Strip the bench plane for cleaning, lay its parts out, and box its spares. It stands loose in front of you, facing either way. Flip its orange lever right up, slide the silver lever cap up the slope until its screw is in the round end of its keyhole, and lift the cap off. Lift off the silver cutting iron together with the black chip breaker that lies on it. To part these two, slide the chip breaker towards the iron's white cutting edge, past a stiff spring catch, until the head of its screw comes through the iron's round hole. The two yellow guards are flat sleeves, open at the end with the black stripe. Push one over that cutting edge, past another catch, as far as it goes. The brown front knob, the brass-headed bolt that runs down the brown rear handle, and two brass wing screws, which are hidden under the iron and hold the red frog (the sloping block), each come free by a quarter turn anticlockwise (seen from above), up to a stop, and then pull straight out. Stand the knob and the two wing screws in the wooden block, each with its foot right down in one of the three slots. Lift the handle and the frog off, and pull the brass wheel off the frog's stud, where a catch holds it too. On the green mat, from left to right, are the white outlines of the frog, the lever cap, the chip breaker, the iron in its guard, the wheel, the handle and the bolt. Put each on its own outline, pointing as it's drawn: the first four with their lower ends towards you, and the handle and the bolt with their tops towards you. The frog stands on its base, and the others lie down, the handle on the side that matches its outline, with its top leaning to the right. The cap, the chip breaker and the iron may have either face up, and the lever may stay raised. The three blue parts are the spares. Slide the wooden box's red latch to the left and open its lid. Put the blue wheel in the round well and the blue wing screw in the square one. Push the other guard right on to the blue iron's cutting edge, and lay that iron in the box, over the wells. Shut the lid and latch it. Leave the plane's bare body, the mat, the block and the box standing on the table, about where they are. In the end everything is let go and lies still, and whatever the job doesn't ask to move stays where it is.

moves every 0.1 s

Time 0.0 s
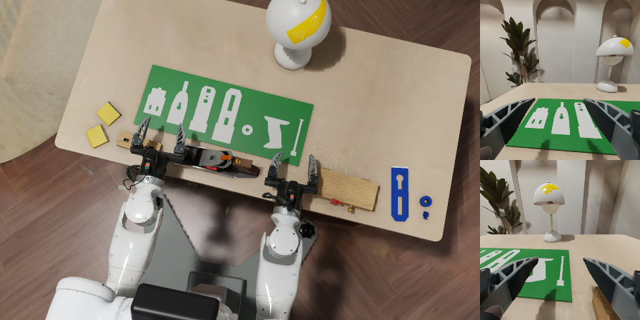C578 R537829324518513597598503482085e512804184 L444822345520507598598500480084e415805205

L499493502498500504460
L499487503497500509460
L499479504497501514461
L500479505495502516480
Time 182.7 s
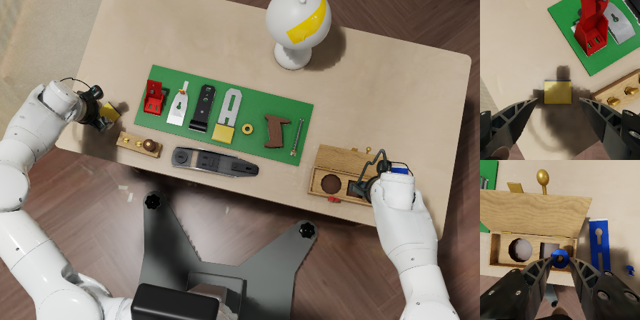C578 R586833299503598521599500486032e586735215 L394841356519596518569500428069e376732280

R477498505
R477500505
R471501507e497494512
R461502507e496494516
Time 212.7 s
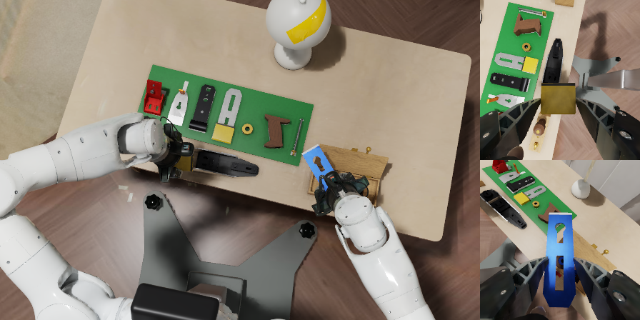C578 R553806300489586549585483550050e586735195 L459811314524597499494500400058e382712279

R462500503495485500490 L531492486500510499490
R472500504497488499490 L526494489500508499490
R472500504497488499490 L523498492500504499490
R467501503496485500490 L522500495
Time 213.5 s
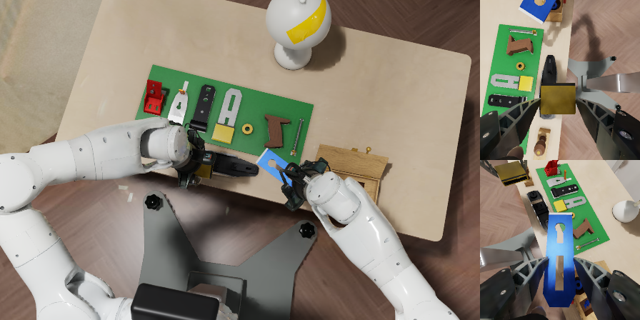C578 R528806302471590532559491580050e586732215 L471809309525597497486500401058e390711283

R468503503496482503490
R471503503497482503490
R474503503498483503490
R484503502498490502490 Le504494499
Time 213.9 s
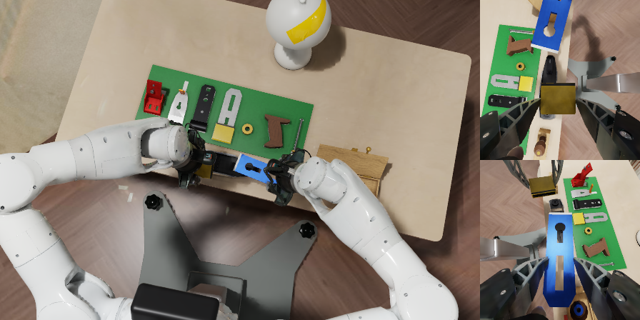C578 R516806304460589520538496593050e583729226 L471809309525597496486500401058e391711283

R487504501499492502490 Le504494499
R485504500499490502490
R486504500498491502490
R490503500499494502490
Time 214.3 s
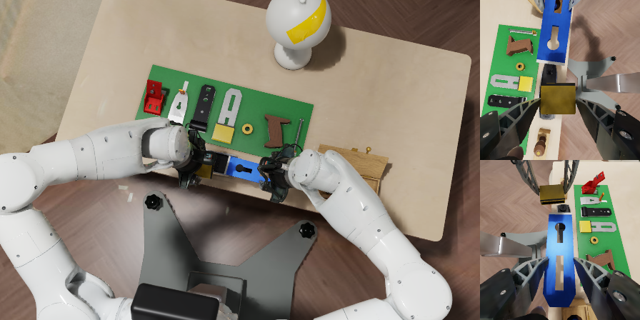C578 R511807305455588514526498597050e581729231 L471809309525597497486500401058e391710283

R492503500499494502490
R492503499499494502490
R493503500500495501490
R493504499500495501490
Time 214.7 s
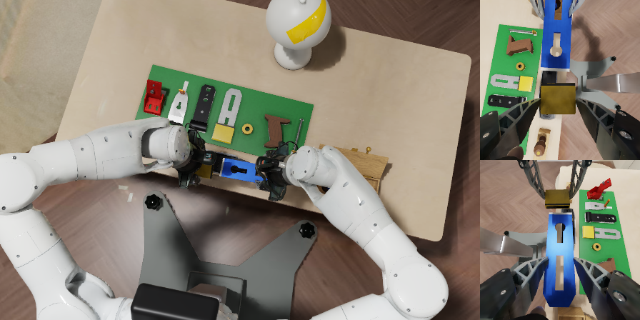C578 R508807305452587511518498598050e579729234 L471809309525597497486500401058e391709283

R492503499499495502490
R494503499499497501490
R497503499 Le503495499
R499502499 Le503495499
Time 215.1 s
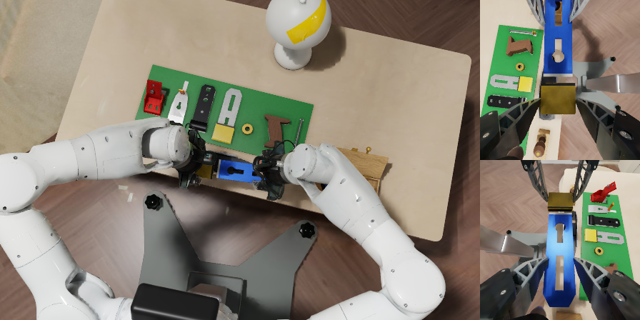C578 R506808305450586508514499599050e579729236 L472809309525597496486500401058e392709283

R499502499
R499502499
R499502499
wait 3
L503499499
L506499499
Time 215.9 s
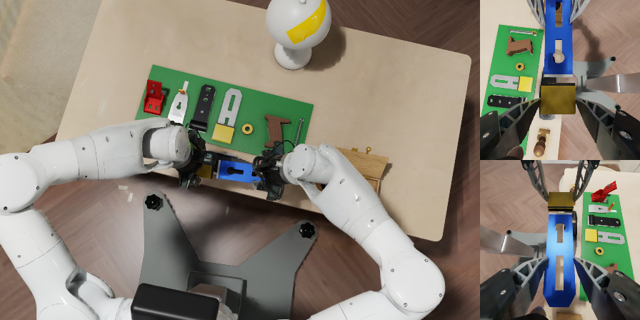C578 R506808305450586508514499599050e579729236 L472809309525597497486500401058e393708283

L509499499
L509499499
L509500498
L509500498
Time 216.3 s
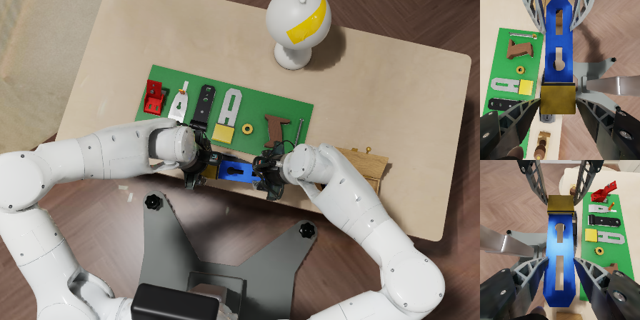C578 R506808305450586508515499599050e579729236 L475809309525597497486500401058e395708284

L510500498
L510500498
L508499499
L509499499
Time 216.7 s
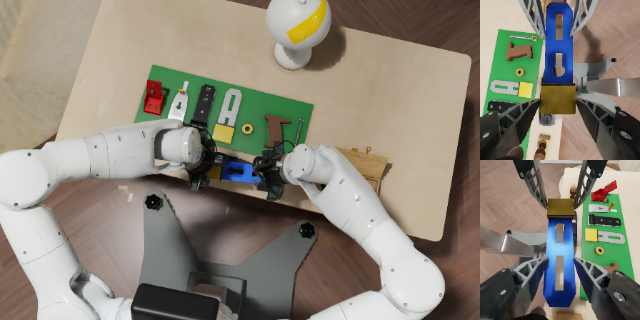C578 R506808305451587508515499599050e579729236 L478809308525597497486500401058e398708285

L510499498
L512499498
L512499498e511495502
L508499499e509494500
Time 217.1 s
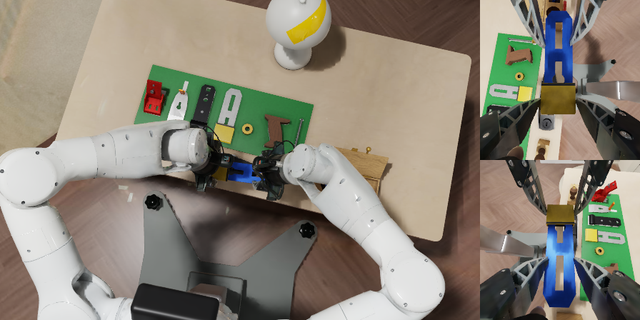C578 R506808305450586508515499599050e579729236 L482809308525597496486500401058e401708286

L506499500
L508499500
L510499499
L510499499
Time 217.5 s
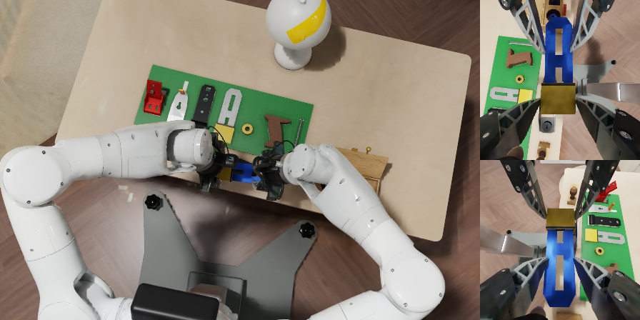C578 R506808305450586508515499599050e579729236 L485809307525597497486500401058e404708287

L507500499
L505500499
L506500499
L502499500e504495498
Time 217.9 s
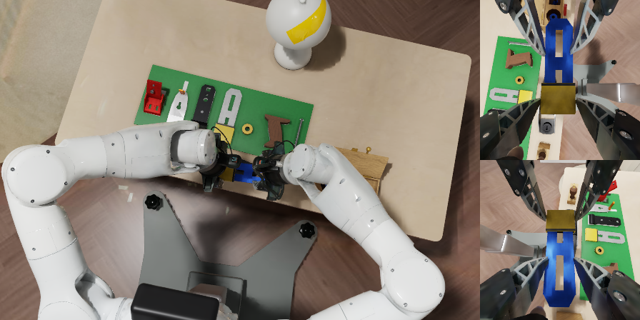C578 R506808305451587508515499599050e579729236 L486809307524597497486500401058e405708287

L498499500e500493497
L498498500
hold
hold
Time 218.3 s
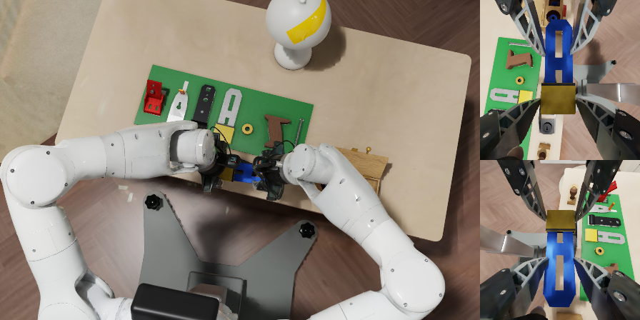C578 R506808305450586508515499599050e579729236 L486809307525597497486500401058e405706286

hold
L500500500500500500514
L500500500500500500514
L500500500500500500511
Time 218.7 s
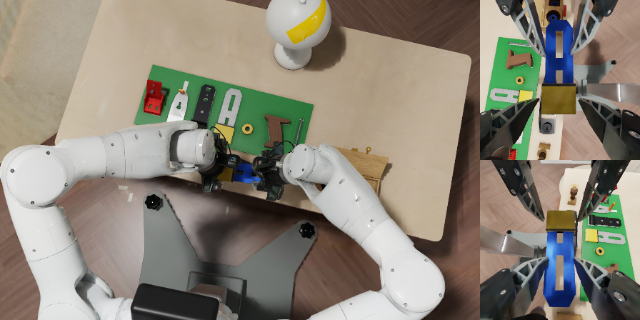C578 R506808304450586508514499599050e579729236 L486809307525597497486500401070e405706286

hold
hold
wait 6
R513502500 L498490500
R525504499 L495481501
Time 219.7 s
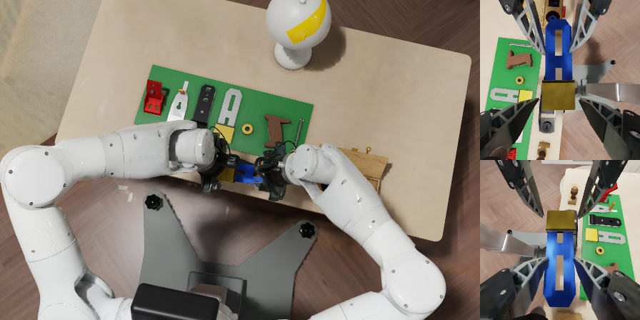C578 R508809304450586508514499599050e579730234 L485806307525597496485500401070e404705285

R535506499501502500490 L491480503
R536506498 L487484503
R533506498501501499490 L486488502
R533507499502501499490 L478492504
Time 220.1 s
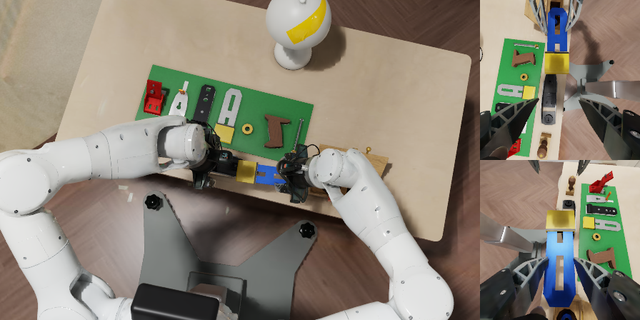C578 R522811304450586510515497599050e582731228 L480800308525597496485500401071e399702282

R535507498 L470495505
R534507498501502499490 L469497505
R533508498e504508487 L469499504
R534509497501502500490e504509487 L467502504
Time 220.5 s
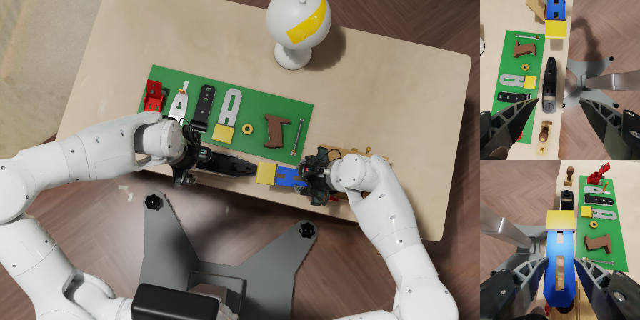C578 R536814303451586512516495599050e584732222 L467799310525597497485500401071e390701278

R532508499 L469503504
R533508498 L472504504
R535509498501501499490 L473505504
R534510497 L476505503e480509492
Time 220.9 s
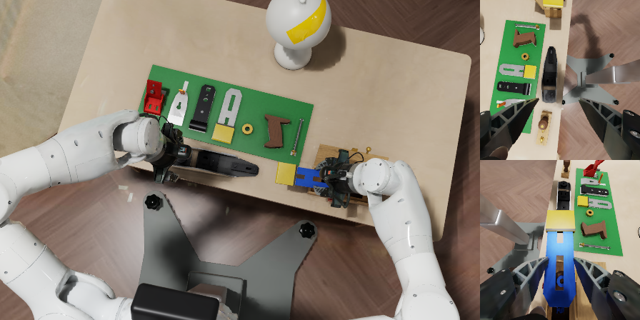C578 R549817302451586515517493598050e585734219 L456801312525597497485501401071e383702274

R533511497501502500490 L486502501e487507495
R535512497 L497501500
R533512496
R532513497501502499490
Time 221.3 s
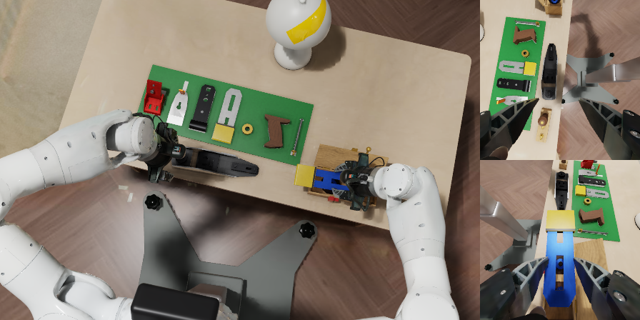C578 R562821301451586517518491598050e585735218 L454801312525597497486500401071e380703273

R533514498e500509500
R532515497
R524516499501501499490
R517516499
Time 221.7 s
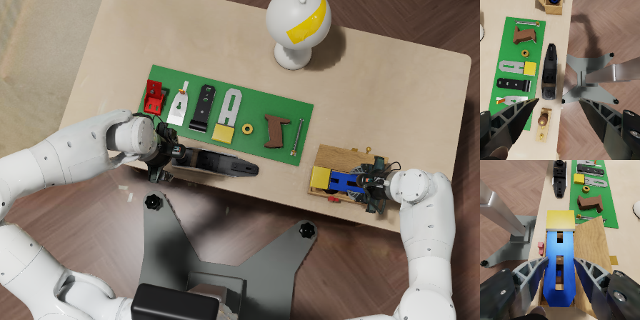C578 R573826301452586519519489598050e585738220 L454801312525597497486500401071e380703273

R514515499
R511512499500502500490
R507508499
R503508499
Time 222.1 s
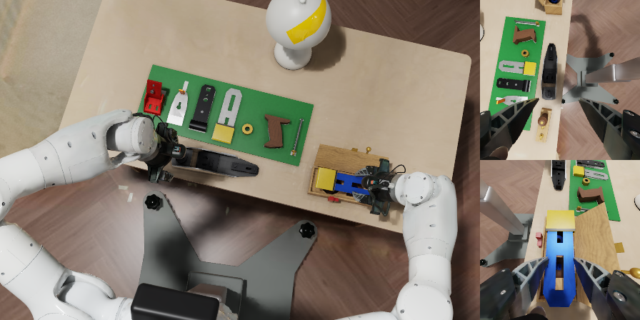C578 R577830300453586520521489597050e584740221 L454801312525597497486500401071e380703273

R500509500
R499509500
R500508500
R500508500
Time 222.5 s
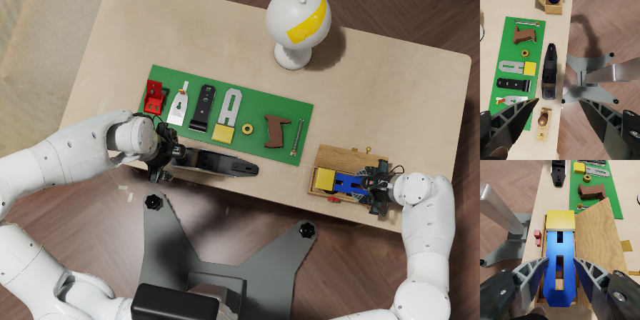C578 R577833301453586520521489597050e584741222 L454801312525597497486500401071e380703273

R500509499
R500506499
R500503500
hold
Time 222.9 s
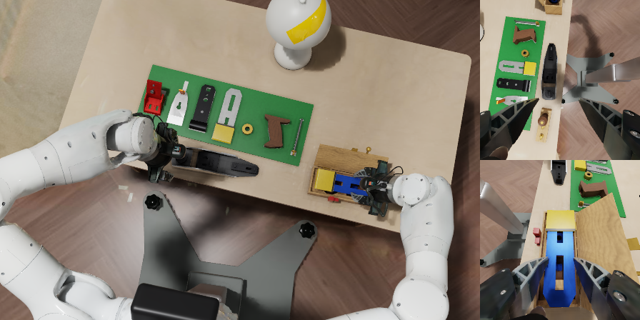C578 R577835300453586519521489597050e584742223 L454801312525597497486500401071e380703273

hold
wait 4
R500503500498500500490
R501506499496500501490
R501507499496500501490
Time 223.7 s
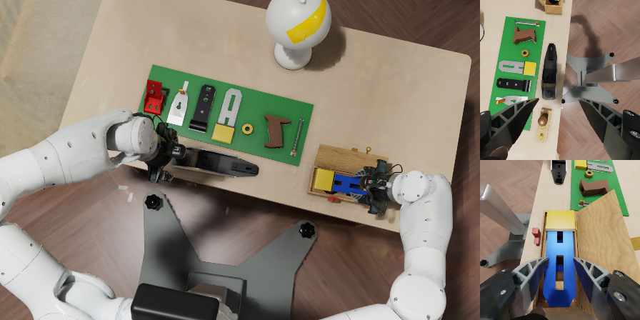C578 R577837301452586517521492598050e583743225 L454801312525597497486500401071e380703273

R502507499
R500507499
R500507499
R500507499
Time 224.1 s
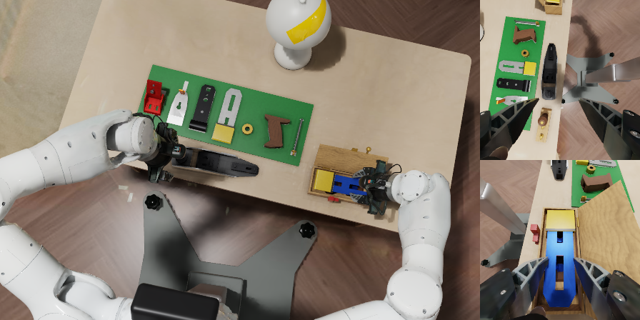C578 R577839301452586516521493598050e582744227 L454801312525597497486500401071e380703273

R500508500
R500508500
R500506499
R501505499
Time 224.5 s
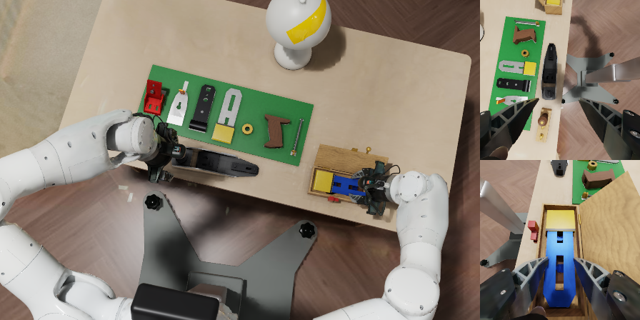C578 R577842300452586516521493598050e582745228 L454801312525597497486500401071e380703273

R500503500
hold
hold
hold
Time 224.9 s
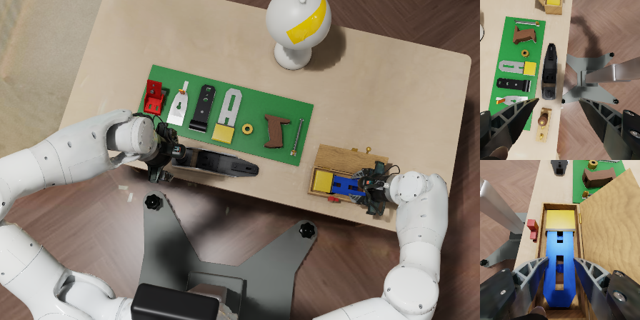C578 R577843300452586516521494598050e581746229 L454801312525597497486500401071e380703273

R500500500500500500514
R500500500500500500506
hold
hold
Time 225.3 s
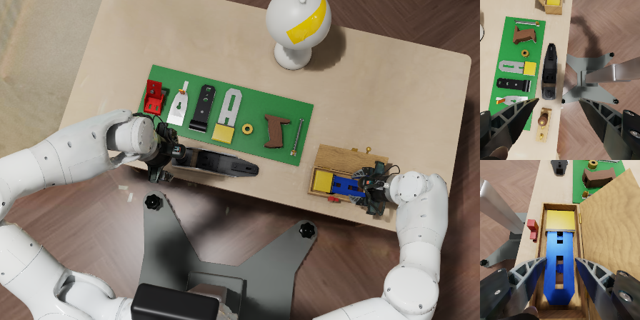C578 R577843300452586516521494598056e581745228 L454801312525597497486500401071e380703273

hold
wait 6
R503490499
R505481497
R507475498
